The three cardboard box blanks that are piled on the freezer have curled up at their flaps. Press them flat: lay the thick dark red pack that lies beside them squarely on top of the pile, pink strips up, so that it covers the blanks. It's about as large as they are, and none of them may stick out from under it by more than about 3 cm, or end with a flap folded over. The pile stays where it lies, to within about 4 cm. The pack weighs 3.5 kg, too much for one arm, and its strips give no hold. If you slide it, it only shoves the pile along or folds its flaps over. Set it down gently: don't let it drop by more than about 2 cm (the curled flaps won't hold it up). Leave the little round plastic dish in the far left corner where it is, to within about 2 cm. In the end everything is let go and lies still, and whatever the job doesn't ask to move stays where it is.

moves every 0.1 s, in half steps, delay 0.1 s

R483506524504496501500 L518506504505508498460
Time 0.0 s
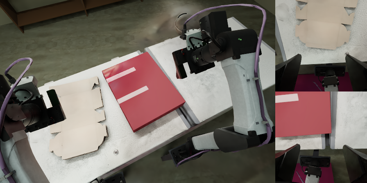C563 R550622337481587544592501539087 L424622288482587545593500537087

R464510547506492502500 L533514508513516494460
R448516569509488503500 L547516510520522492460
R440518580511486506500 L559504514529530496460
R439512582514488507500 L563494520535532498460
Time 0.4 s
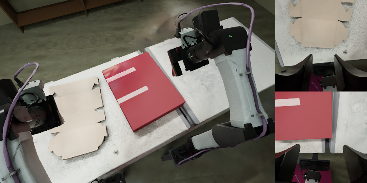C563 R546625343479587544591501542087 L427628287488588545594496533032

R440506580516490508500 L561494524536534496478
R435504581518490509500 L558498527536534496500
R434502583517490510500 L556502528536536494500
R434498583519492511500 L556502526536536496500
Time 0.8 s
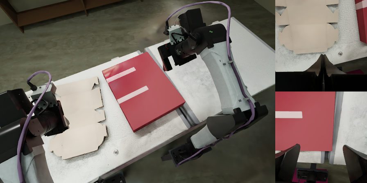C563 R538630354475586545588500547087 L436631288498583556597489520000

R434498583519492513500 L558500527536536496500
R433498582519492513500 L560500528537536496500
R434498578519492513500 L556500526537536496500
R432502578518492515500 L557502525537536496500
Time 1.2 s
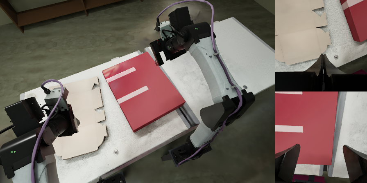C563 R530634365472583549586499551087 L444636290510577563599484505000

R428504576516492514500 L558502527537538496500
R431500575516492514500 L556502526537536496500
R428502576516492514500 L555504524537538496500
R431506575516492514500 L555506524540538495500
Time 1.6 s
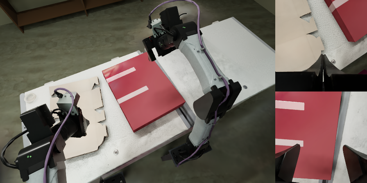C563 R522638376468580552585499553087 L451642291522569569597480489000

R433504569516494514500 L553502523537536496500
R432508571516494514500 L556504522539538497500
R430510573516494514500 L557504525541540498500
R433506569516494514500 L554504521539538497500
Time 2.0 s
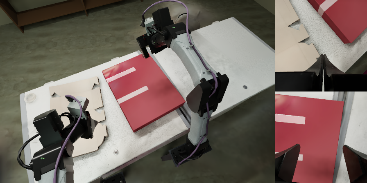C563 R515643386465576554583499555087 L458648293534561571594478473000

R433510569515494516500 L554506521539538497500
R433514569515492516500 L554508521542538496500
R437510564515494516500 L551506518539536497500
R434516566516494514500 L551510518540538495500
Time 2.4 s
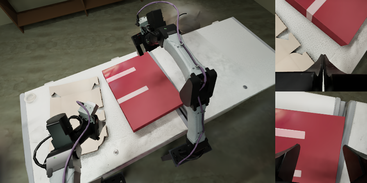C563 R509648394462573557583499556087 L464655294545554571589478460000

R430520566516494514500 L552510521542540496500
R433516563516492514500 L549512517539538497500
R435522562514494515500 L549520517540538495500
R437528563514494515500 L548526519540540495500
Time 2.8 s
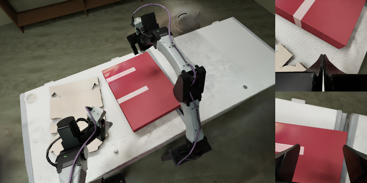C563 R501656404459569559581499558087 L471663295558543569580481444000

R441524558514494514500 L545526516538538494500
R440532555514494514500 L545530516538538494500
R439538553514494514500 L545530518542538496500
R439536553515494516500 L543534515540538495500
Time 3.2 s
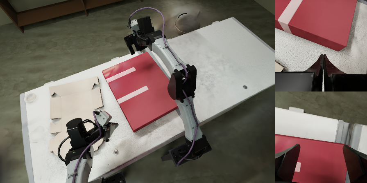C563 R496664412457566561581498559087 L477673296570535563571483431000

R450520539512494513500 L531510513537530498500
R459514532511494512500 L524500515537524498500
R463506527511496512500 L521498514534520499500
R464506523511496512500 L521514506526520499500
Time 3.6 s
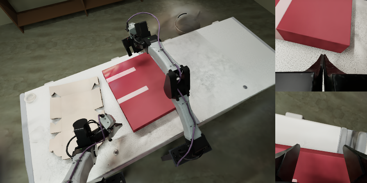C563 R492671417455564563580499559087 L481681298576528558563488423000

R467512522509496510500 L520512503522518499500
R468516518507494509500 L518502504522516499500
R469516515506494508500 L516500502520516499500
R470510513507494509500 L517500500518514498500
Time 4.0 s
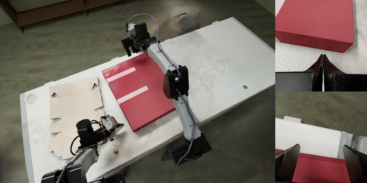C563 R491675419454562564580499559087 L482685299579525556559492420000

R469504515507496509500 L516502497516514497500
R469502515507496509500 L517504495516514497500
R471512511506496508500 L516502497513514498500
R474510508504496508500 L515498495511512498500
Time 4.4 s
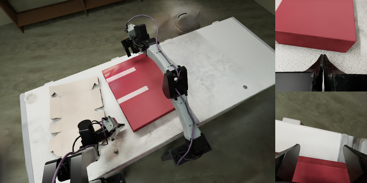C563 R490676421453560565580498560087 L483688299580524555557494418000

R475502506506496508500 L513490494511512498500
R475502504504496508500 L511490493510510497500
R476504502502496507500 L511492493507510498500
R477506500501496504500 L512492491507508498500
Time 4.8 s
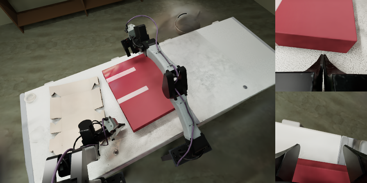C563 R489676422453559566580498560087 L483688300581522554556496417000

R477506498501496504500 L512494491505508498500
R481504500502496505500 L509494493505508498500
R487496502502496505500 L506496496503506499500
R494494504 L503498497
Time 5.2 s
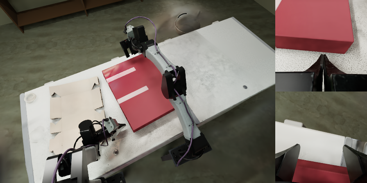C563 R487678421451558565579499561087 L484687299583521552554497416000

hold
hold
R503500503
R503500503
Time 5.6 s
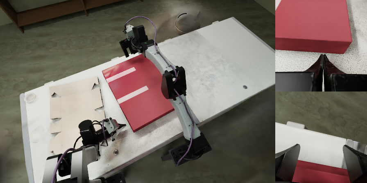C563 R486677421449557564579500562087 L485687299583520551553498415000

R503500503
R504498501
R504494501
R504494501
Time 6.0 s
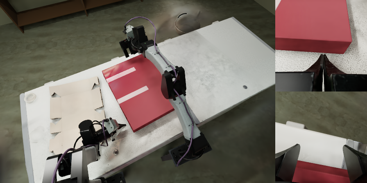C563 R486678421449558564579500562087 L485687298583520551553498415000

R502494501
R502494501
R502494501
R502494501 L499498504
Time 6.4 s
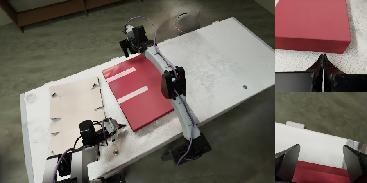C563 R486678421449557564579500562087 L485687298584520551553497415000

R500496500 L499498504
L499496504
L499498504
R503502499 L499498504
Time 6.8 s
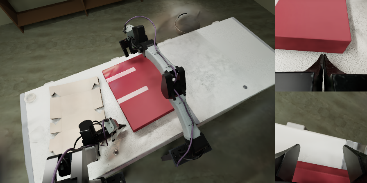C563 R486677422449557565579500562087 L485688298584520551553497415000

R503504497 L499496504
R503504497 L499498504
R501504496 L521498514504500499500
R501504496 L541498521
R501504496 L537494522506500500500
R503504497 L518490521507496498500
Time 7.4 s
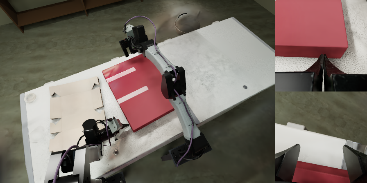C563 R486677422449557565579500562087 L490687298586520548549497413000

R503504497 L513484524511494500500
R501504496 L522478527516496502500
L533474533520496503500
R500494500 L540472536523496502500
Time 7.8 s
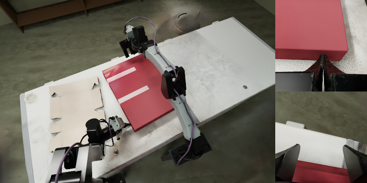C563 R486678421450558564579500562087 L492687299585520548550495413000

R501492503 L546472538521496501500
R499490502 L547472540522494499500
R499492502 L548470543520492499500
R499490502 L544470543518492496500
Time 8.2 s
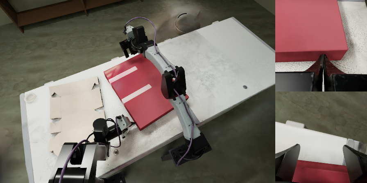C563 R486678421450558564579500562087 L499687301585520548550499413000

R499492502 L536468542518492496500
R499492502 L530468540518492496500
R499492502 L526468539518492496500
R501492503 L526466539518494496500
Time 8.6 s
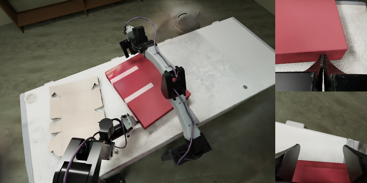C563 R486678421450558564579500562087 L504687303585520549551499414000

R499492502 L526466539518494496500
R499492502 L526466539518496496500
R499492502 L526466539519496494500
R501494503 L525466537519496494500
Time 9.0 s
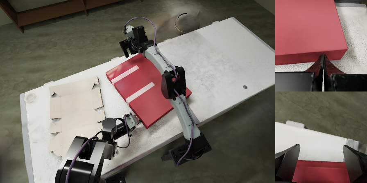C563 R486678421450558564579500562087 L507687303585520549550499414000

L521466535519496494500
L516466533518496496500
L512466532518496496500
L512466532518496496500
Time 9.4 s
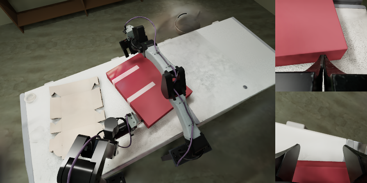C563 R486678421449558564579500562087 L508687304585520549550499414000

L512466532518496496500
L510466531518496496500
L511466529518496496500
L510466531518496496500
L510466531518496496500
R500502500 L482476532515504505500
R500506500498502499500 L456486535509510516500
R501514503 L433492550507510517500
R501520504 L421496561505508515500
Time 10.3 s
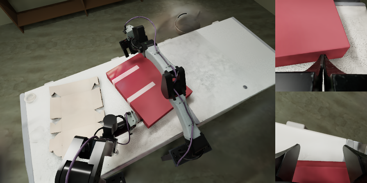C563 R486677422449557564579500562087 L506686307585522547548501412000

R503530503497502497500 L435512540497510509500
R501540503495502496500 L443526529488512504500
R502548505495502496500 L446536527485512501500
R503556503493502495500 L449538529484510498500
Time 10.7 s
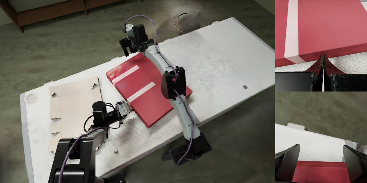C563 R486675422449556565579500562087 L494683319585525547547508412000

R506574502491502495500 L449534535484510497500
R506584502489502494500 L452530538487510493500
R506582502491502495500 L457526538488510492500
R504584501491502495500 L456528540489510490500
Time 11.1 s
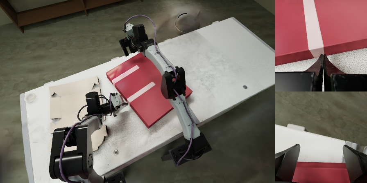C563 R485676422449556565579500562087 L486685329586526544544506411000

R504582501491502495500 L457526542487510489500
R504584499491502495500 L461526539488508487500
R505590498491502495500 L466526543488510487500
R508590494491502495500 L471526547486512485500
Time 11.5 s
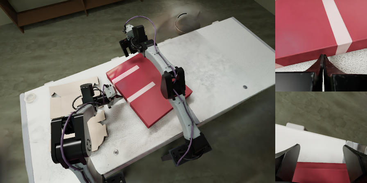C563 R485678422449557565579500562087 L479685339588524542542505409000

R509586493493502495500 L475526546488512485500
R513564488494502494500 L487526519488508487500
R519536483494502494500 L505522504493506491500
R519526481492502493500 L515518493494506492500
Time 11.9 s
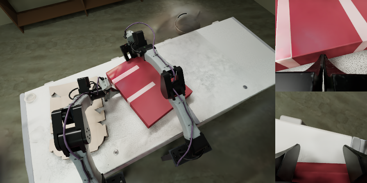C563 R486687421450560563579501562087 L474686348589522539539502408000

R519530475488502492500 L517516493494506492500
R522546469483502490500 L525510496499510491500
R522558461479502488500 L532506499503512492500
R543568458469504485500 L547502506505514491500
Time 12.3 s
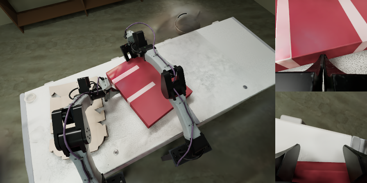C563 R486686420450560563579501562087 L474686348590522538539502408000

R563576454462508480500 L563498514507516492500
R582578459462512480500 L576498519507516492500
R600582463462516480500 L589498525511518493500
R620586466461520480500 L603500528513520494500
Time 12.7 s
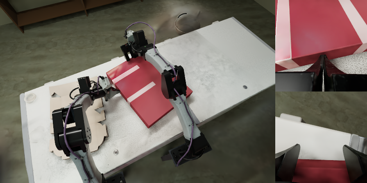C563 R488686420451561562579501561087 L475686349590522539540499408000

R632590464455522478500 L613500528512522496500
R612594459457518478500 L601500521512520496500
R609594456455520478500 L600498519510520495500
R609594452452520479500 L598498518508518494500
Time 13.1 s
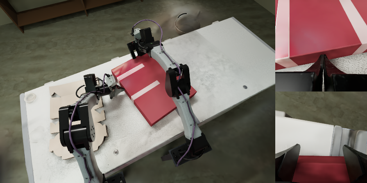C563 R498685423456564563582501557087 L481687352590522538539499408000

R619594451454524481500 L605498522508518494500
R605596450457522483500 L595498519510518495500
R615600452459524483500 L601498519510518495500
R595600449459520485500 L589498513510516495500
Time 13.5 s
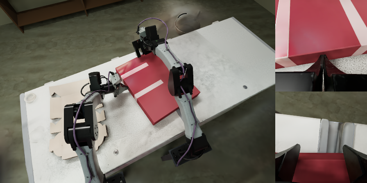C563 R507684424460566563585500553087 L487687355591521536538498407000

R606602447457522485500 L599498514510516495500
R592604446457520485500 L590498511510516495500
R610604442452524485500 L600498512510518495500
R596604439452522485500 L592498510512518496500
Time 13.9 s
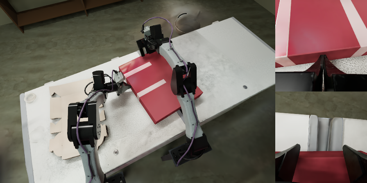C563 R514684425464567565587500549087 L491687357591521536537497407000

R582604436452520485500 L585498505512518496500
R596602432450522484500 L595498506512518496500
R586602431450520486500 L588498504512516496500
R580602431450520486500 L584498502512516496500
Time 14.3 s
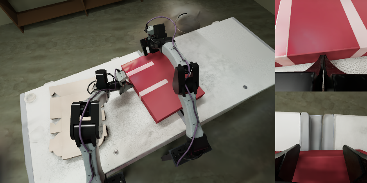C563 R520684426467568565589500546087 L495687358591521535537496407000

R600602427448524486500 L598498505512518496500
R589602428448522486500 L590498503512518496500
R579602426450520486500 L583498500512516496500
R596602422446524485500 L596498500512516496500
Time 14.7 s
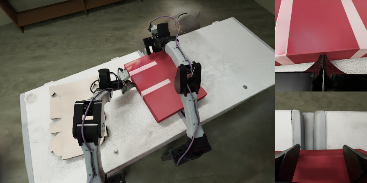C563 R526683427469569565590500543087 L499687359592520535536496407000

R585604422447522488500 L587500499510516495500
R577602421449520488500 L581500499510516495500
R566602422449518488500 L575500497511516498500
R586600418445522487500 L590500498510516497500
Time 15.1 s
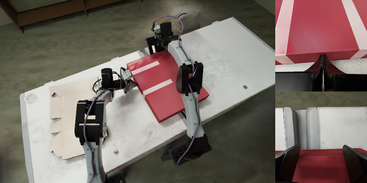C563 R530684427471570565592500540087 L501687360592520534536496407000

R582600419447520488500 L587500499510516497500
R578600419447520488500 L584500498510516497500
R565604419449518488500 L576500495510516495500
R581602416448522490500 L587502493508522494500
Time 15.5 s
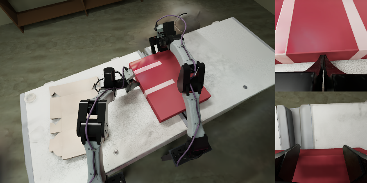C563 R535683427474572565593500538087 L504687361592520534535497406000

R574602416450520491500 L585502494508522494500
R572602417450520491500 L581502493510520497500
R562602416450518491500 L576502489510518497500
R580600414450522491500 L589504487508522496500
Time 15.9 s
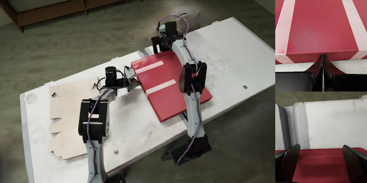C563 R538684427475572565593500535087 L507687362593520532533497406000

R576600412450520491500 L588504487506522496500
R571600413450520491500 L585504488508522496500
R563600414450518493500 L580506484508520496500
R578598407446522491500 L593506482506524496500
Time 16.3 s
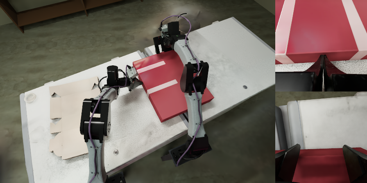C563 R542684428477572565594500533087 L509686363593519530531497405000

R573598407448520492500 L590508481506524496500
R570598406448520492500 L588508480506524496500
R561598407447518494500 L582508478506522496500
R550598407447518494500 L574508477505520498500
